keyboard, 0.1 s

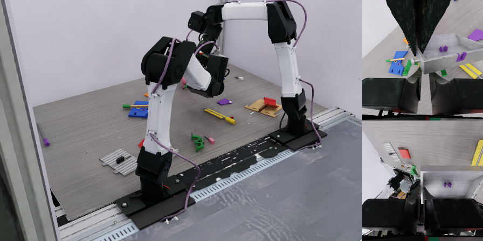R 63 561 1309, -44 83 -33, 76 55 35, 4. L 63 601 1277, -19 26 94, 90 42 7, 16. Camera 745, 0 50 86, 100 0 0

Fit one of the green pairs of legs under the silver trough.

R> x4 L> s1 k1 e3 l2 x16
